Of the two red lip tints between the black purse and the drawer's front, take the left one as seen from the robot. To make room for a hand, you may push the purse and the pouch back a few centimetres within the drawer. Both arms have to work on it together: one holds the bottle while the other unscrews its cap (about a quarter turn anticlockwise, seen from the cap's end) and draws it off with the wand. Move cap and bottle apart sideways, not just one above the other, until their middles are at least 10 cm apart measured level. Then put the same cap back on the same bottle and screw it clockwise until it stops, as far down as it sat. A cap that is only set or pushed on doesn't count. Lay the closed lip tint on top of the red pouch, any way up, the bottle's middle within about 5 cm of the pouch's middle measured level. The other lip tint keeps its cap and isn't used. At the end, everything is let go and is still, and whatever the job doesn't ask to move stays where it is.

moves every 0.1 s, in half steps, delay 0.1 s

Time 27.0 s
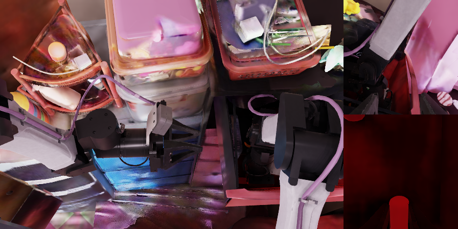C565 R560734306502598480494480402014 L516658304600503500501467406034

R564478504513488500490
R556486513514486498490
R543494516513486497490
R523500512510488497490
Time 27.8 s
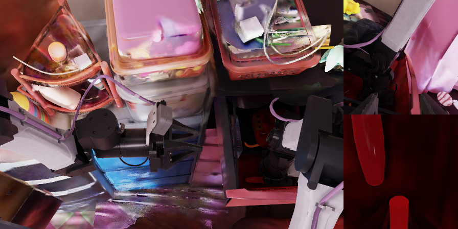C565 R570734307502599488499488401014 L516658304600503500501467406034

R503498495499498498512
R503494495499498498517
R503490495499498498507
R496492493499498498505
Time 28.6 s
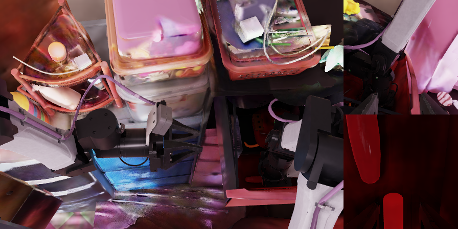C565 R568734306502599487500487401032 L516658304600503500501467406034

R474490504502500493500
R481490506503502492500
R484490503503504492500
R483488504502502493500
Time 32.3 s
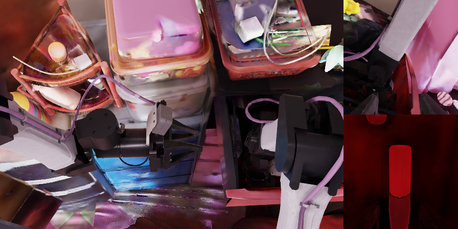C565 R560733308507599490500490400032 L516658304600503500501467406034

R499528490
R499524490
R499522490
R499522490
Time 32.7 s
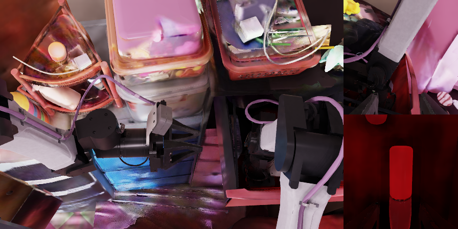C565 R560734308507599490500490400032 L516658304600503500501467406034

R499522490
R500522487494500500500
R498522488
R498522488
R498522488494500502500
R500522487494500502500
R500522487494500502500
R500522487494500502500
R500522487494500502500
R500522487494500502500
R500522487494500502500
R498524486494500502500
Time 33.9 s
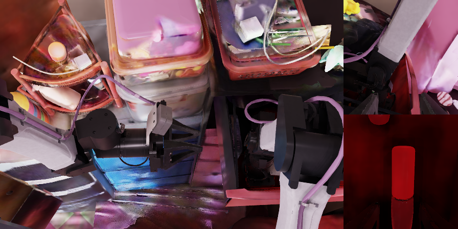C565 R560734308507599490500490400032 L516658304600503500501467406034

R498520486494500502500
R500500500500500500500
hold
R500498500
R502496499
R500496497
R500496497
R500496497500500500468 L509500498500502497500
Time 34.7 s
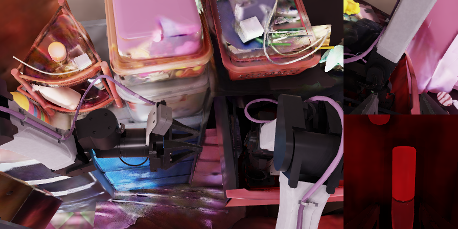C565 R560734308507599490500490401032 L516658304600503500501467406034

R500496497500500500468 L517500496502502496500
R500484497500500500486 L527502495503502495500
R502474499500500500486 L533506496503502495500
R500444500500500500486 L530508492505504496500
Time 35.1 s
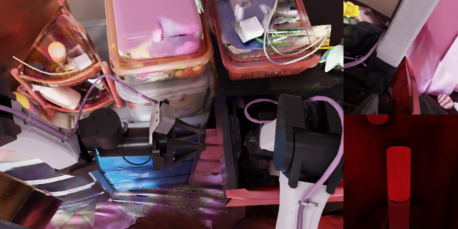C565 R560734307507599489500489401015 L519657304600501500500468405034

R501416507 L529508491505504496500
R502418509 L520506493
R501416504 L513508494
R501418492 L508508494
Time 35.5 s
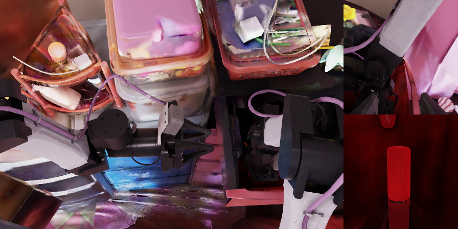C565 R560724309508599492500492400015 L522657304600499499498469405034

R499410483493500501490 L506508495
R498426486 L506508495
R497424490498496501490 L506508495
R495422485500494503490 L506508495
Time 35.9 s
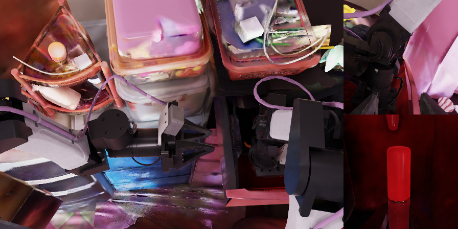C565 R560712310508599492500492400015 L522657304600499498498469405034

R494408484503490503490 L505508496
R495422491503490503490 L503504497
R492422494507484505490
R487424490508480506490
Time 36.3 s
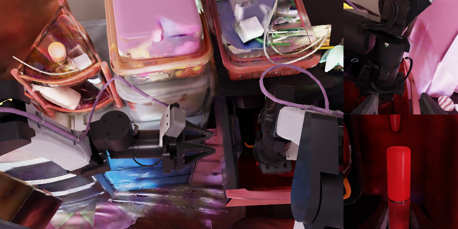C565 R560700310508600496503496400015 L523658303600500498498469405034

R483412486511474507490
R485424495511478507490
R482424497515474508490
R478428495516472510490
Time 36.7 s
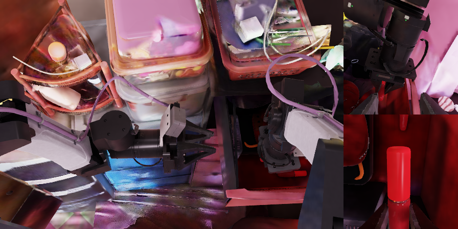C565 R559687309508600504512503401015 L523658303600500498498470405034

R474424491516468510490
R466416497523464509490
R456416498528458511490
R447424493530454511490
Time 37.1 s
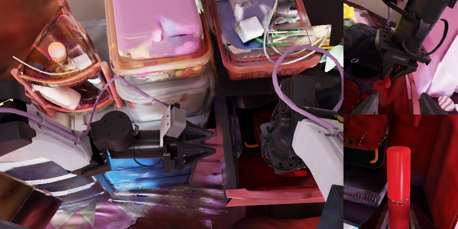C565 R556675308505599515524513404015 L523658303600500498498470405034

R439430494532450512490
R436436499533450511490
R440442504532454510490
R450452509529460509490
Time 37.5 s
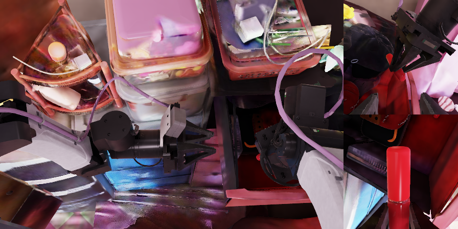C565 R549665304497596528542526413015 L523658303600500498498470405034

R458456512526466509490
R462460514525470508490
R465462514522474507490
R468466514521476506490
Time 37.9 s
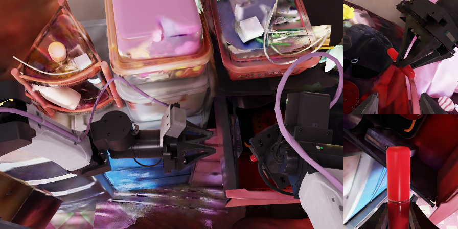C565 R544659303491593535552535422015 L523658303600499498498470405034

R472468516521478506490
R475474514518482506490
R476474515518482506490
R475472516518482506490
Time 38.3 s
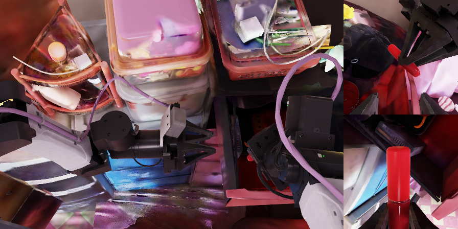C565 R542657302487591539556539427015 L523658303600499498498470405034

R475470516520482504490
R477474517520464493490
R482478516521448482490
R486480517524418464490
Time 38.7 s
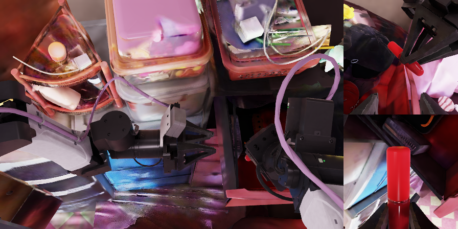C565 R540655302485590541562540433015 L523658303600499498498470405034

R486482517525396450490
R486482517529380438490
R487482516531372434490
R489482518531368432490
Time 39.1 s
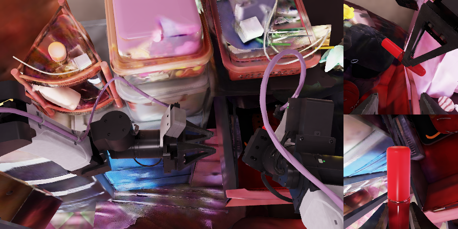C565 R540656301488591539592526470015 L523658303600499498498470405034

R489482518530364430490
R489482518531364429490
R489480518531364429490
R489480518531364429490
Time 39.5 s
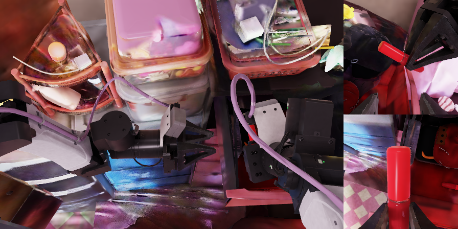C565 R540656300492591540595494531015 L523658303600499498498470405034

R489482518531364429490
R489480518531366432490
R489482518531368432490
R489482518527386443490
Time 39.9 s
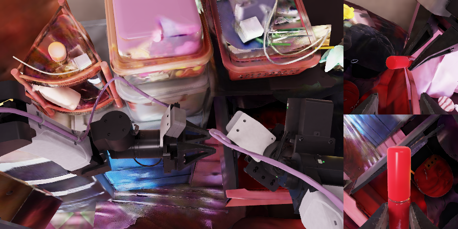C565 R541657299495590544552465578015 L523658303600499498498470405034

R489482518525404452490
R490482516519436470490
R489482515515458484490
R489482515513476494490
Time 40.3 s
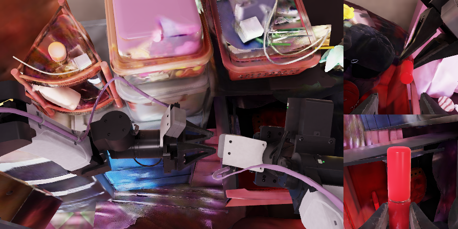C565 R542657299496588547508454588015 L523658303600499498498470405034

R489482515513484500490
R489482515513490502490
R489482515511492504490
R489482515511492504490
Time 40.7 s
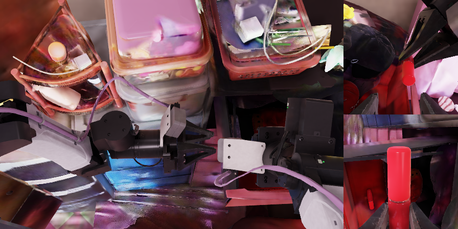C565 R543657300496588547502453588015 L523658303600499498498470405034

R489484515511492504490
R489484515511492504490
R489484515511494504490
R489484515510494505490
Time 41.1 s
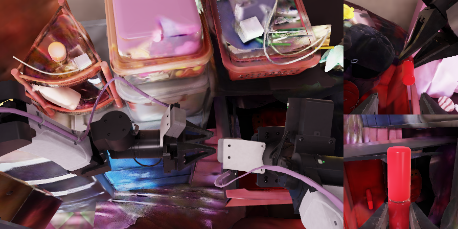C565 R543657300496588548501452588015 L523658303600499498498470405034

R488484513510494505490
R488484513510494505490
R488484513510494505490
R488484513510494505490
R488484513510494505490
R489484512510494505490
R491486511508494503490
R494490508505496503490
R494494505
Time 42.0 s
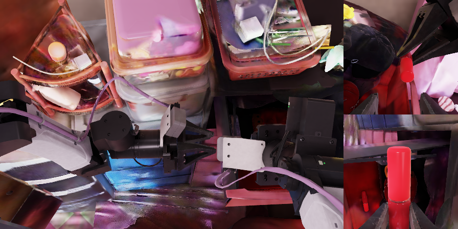C565 R542655301494586550501450586015 L523658303600499498498470405034

R495496504
R495496504
R495496504
R497496503
R497496503
R495496504 L507500496
R497496503 L515496495
R497496503 L530494492498500501495
R497496503 L538500492498500504495
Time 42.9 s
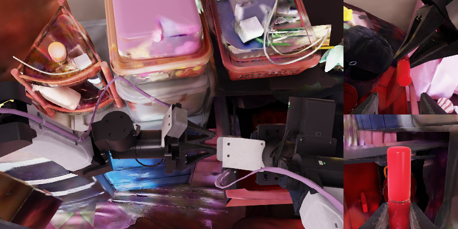C565 R542655301494586551501449586015 L525656303600498497497470405033

R497496503 L535508494497498505500
R497496503 L528518499497498508500
R497496503 L525522505497496508500
R498496504 L523520509497496508500
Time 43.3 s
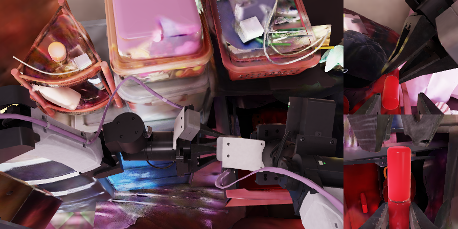C565 R541655301493586551501449586015 L530654300600497495494471405030

R500498503 L521516509498496507500
L516516507498496507500
L517516504498496507500
L518516506498496507500
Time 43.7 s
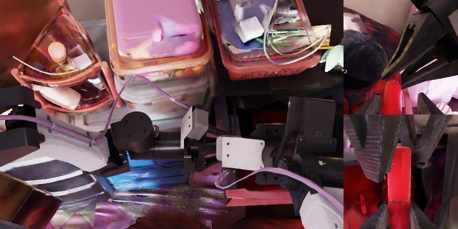C565 R541655301493586551500449586015 L533655301600497495494470405030

L515516505498496507500
L511516507498496507500
L504516507498496507500
L501516507500496506500
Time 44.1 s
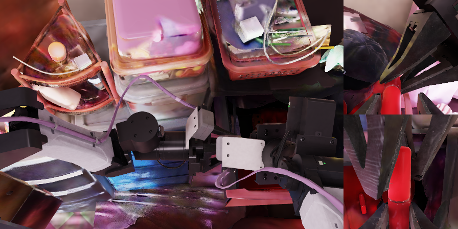C565 R541655301493586551500449586015 L535655301600498495494470405030

L501514507498496504500
L501514507498496504500
L501514507498496504500
L501510507498496504500
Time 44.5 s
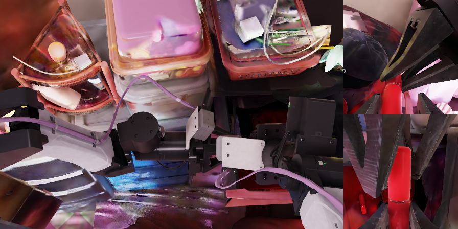C565 R541655301493586551500449586015 L535656301600498495495470405030

L501510507498496504500
L501510507
L501510507
L501508507
L501510507
L501508504
L501508504
L501506504
L501506504
L501506504
L501506504
L501506504
L501506504
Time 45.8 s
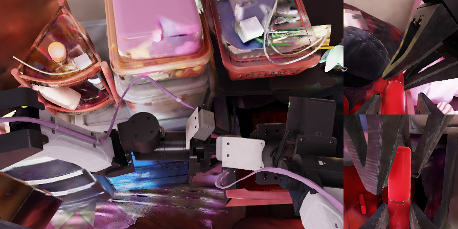C565 R541655301493586551500449586015 L535656301600499496496470405030

L500504503
hold
hold
hold
L500502500500500500470
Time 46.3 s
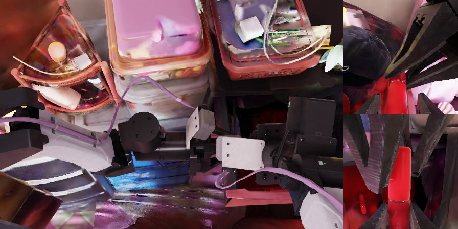C565 R541655301493586551500449586015 L536657301600500497497469405030

L500500500500500497470
L502498499500502497486
L500498497500502497486
L500498497502502499486
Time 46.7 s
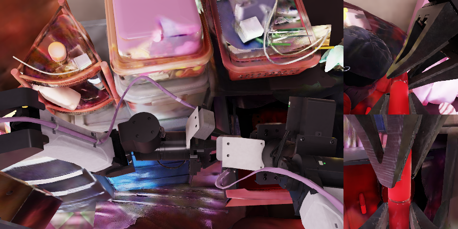C565 R541655301493586551500449586015 L536657302600500497497470405014

hold
L500498497473504499490
L500500497445504500490
L500500497402506499490
L499498498371506500490
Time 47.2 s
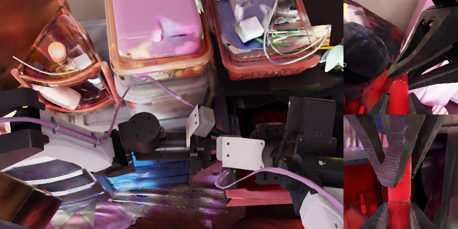C565 R541655301493586551500449586015 L536657301600499497497457410014

L500498497350508499490
L500498497338508498490
L500498497334508499490
R500500500 L500498497331508499490
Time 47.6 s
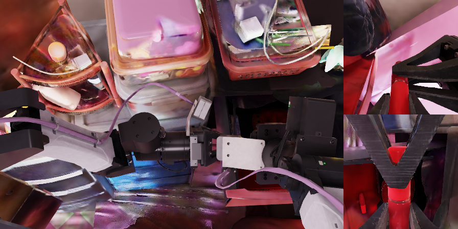C565 R541655301493586551500449586015 L536655299600497497496410456014

R503498500 L500500497343508500490
L500500497352508500490
R501498502500500500490 L500500497398506500490
R501498502 L500500497436504499490
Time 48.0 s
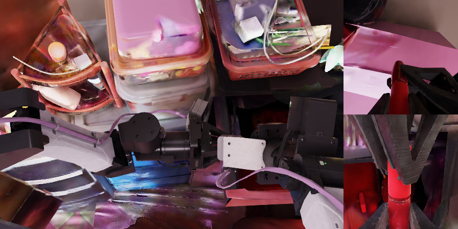C565 R542655301493586551500449586015 L536653299600495499496404527014

R510498499500504500490 L500500497466502500490
R517498499500508500490 L500500497482502500490
R530498498500512500490 L500500497490502501490
R544498496500516500490 L500500497493502501490
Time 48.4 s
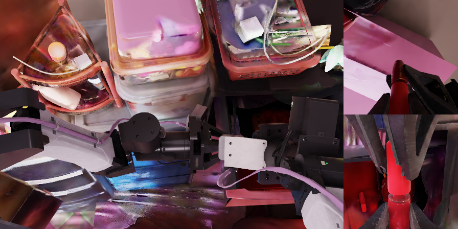C565 R543655301494586551502449586015 L536652299600495499496410544014

R559500495500522500490
R564500492500524500490
R569500488500526500490 L500496497
R572500486500526500490 L500496497
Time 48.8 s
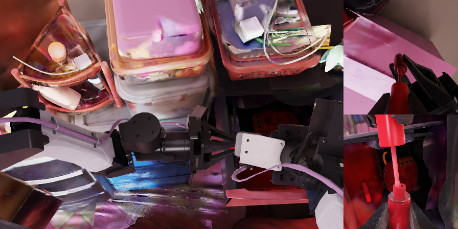C565 R552655301499586552512449585015 L536653299600496499497411546014

R568500484500526500490 L500496497
R562500484499524498490 L500496497
R546500487499518498490 L500496497
R538500489499514498490 L500496497
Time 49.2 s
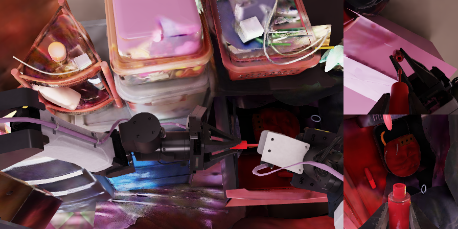C565 R562655298506585552523449583015 L536653299600496499497411546014

R525500492499510498490 L499496498
R515500495499506498490 L499496498
R502500499499500498490 L499496498
R493500501 L499496498
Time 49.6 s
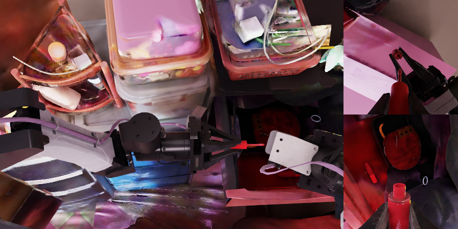C565 R565655297508585551526448582015 L536653299600496499497412547014

R481500506499494498490 L499496498
R472500508499490498490 L499496498
R478500505499492498490 L499496498
R483500504499494498490
R484500503499494498490
